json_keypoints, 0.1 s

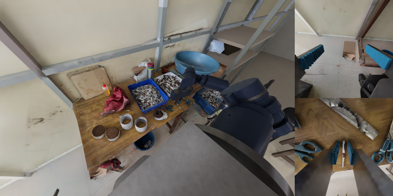R 371 -567 13, 1 0 -100, -28 -96 -1, 18. L 414 424 -108, 72 -1 -69, 0 -100 1, 92. Base. Head -38 50. Camera 139 -50 656, 51 -41 -76, -62 -78 1
{"right": {"points": [370.7, -568.0, 132.7, 376.7, -549.4, 12.9, 366.1, -585.5, 12.6]}, "left": {"points": [327.7, 424.9, -24.9, 414.2, 368.1, -107.4, 414.2, 479.7, -108.8]}, "base": [0.0, 0.0, 0.000], "head": [-0.663, 0.871]}

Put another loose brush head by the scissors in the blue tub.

{"right": {"points": [371.2, -567.6, 132.2, 374.5, -558.0, 12.2, 368.9, -577.2, 12.2]}, "left": {"points": [327.7, 424.8, -25.0, 414.2, 368.0, -107.6, 414.2, 479.6, -108.8]}, "base": [0.0, 0.0, -0.001]}
